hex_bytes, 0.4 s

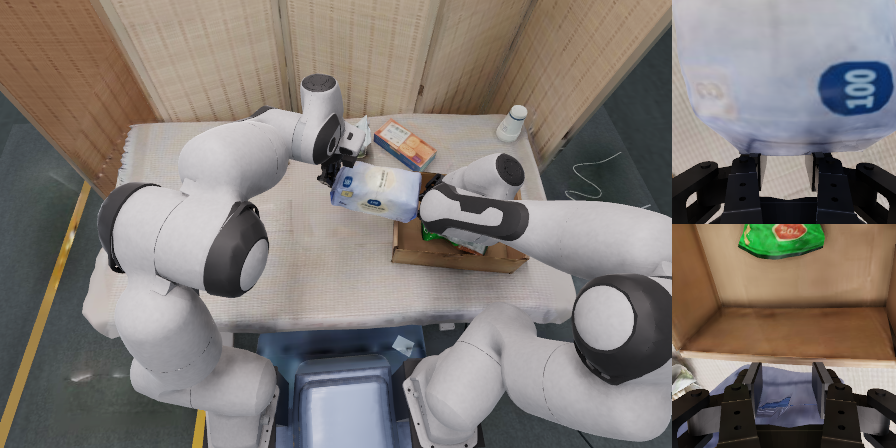R 230 920 544, -32 90 29, -23 22 -95, 35. L -3 900 620, 9 100 -2, -36 2 -93, 28. Camera 1108, 0 88 47, 100 0 0

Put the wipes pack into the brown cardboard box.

A627B76F880A814826966A7B72D8257F9802827AA9
